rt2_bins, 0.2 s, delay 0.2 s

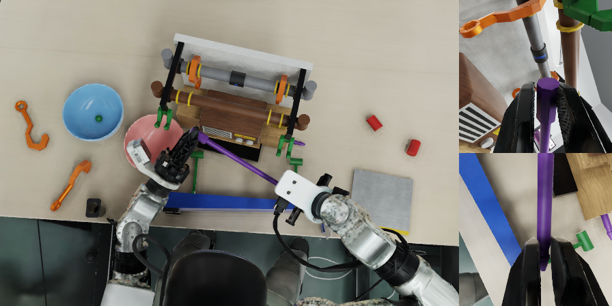R 240 -97 102, 35 52 -78, 91 -38 16, 9. L 305 93 188, 80 -44 40, -51 -18 84, 17. Camera 77 -5 940, 26 3 -97, 13 -99 0

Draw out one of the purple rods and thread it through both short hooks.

0 128 127 128 128 128 128 181 128 128 128 128 128 128 244
